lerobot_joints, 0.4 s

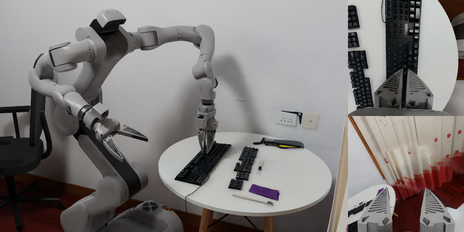R joints -123 16 13 -168 20 -29 10, 357 -273 244, 94 -2 -35, -12 -95 -28, 119. L joints -49 61 125 -128 -47 63 -27, 379 238 45, 0 0 -100, -99 -15 0, 12. Base. Camera 1195 -1260 842, -52 78 -34, 83 56 0
{"right_j1.pos": -122.8, "right_j2.pos": 15.6, "right_j3.pos": 12.5, "right_j4.pos": -168.4, "right_j5.pos": 20.3, "right_j6.pos": -28.7, "right_j7.pos": 9.9, "right_grip.pos": 99, "left_j1.pos": -49.3, "left_j2.pos": 60.7, "left_j3.pos": 124.6, "left_j4.pos": -127.8, "left_j5.pos": -47.3, "left_j6.pos": 63.4, "left_j7.pos": -26.9, "left_grip.pos": 10, "forward.pos": 0.0, "left.pos": 0.0, "turn_left.pos": 0.0}

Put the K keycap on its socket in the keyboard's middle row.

{"right_j1.pos": -122.8, "right_j2.pos": 15.6, "right_j3.pos": 12.5, "right_j4.pos": -168.4, "right_j5.pos": 20.3, "right_j6.pos": -28.7, "right_j7.pos": 9.9, "right_grip.pos": 99, "left_j1.pos": -50.1, "left_j2.pos": 60.2, "left_j3.pos": 125.3, "left_j4.pos": -127.6, "left_j5.pos": -48.0, "left_j6.pos": 63.0, "left_j7.pos": -26.4, "left_grip.pos": 7, "forward.pos": -0.1, "left.pos": 0.0, "turn_left.pos": 0.0}
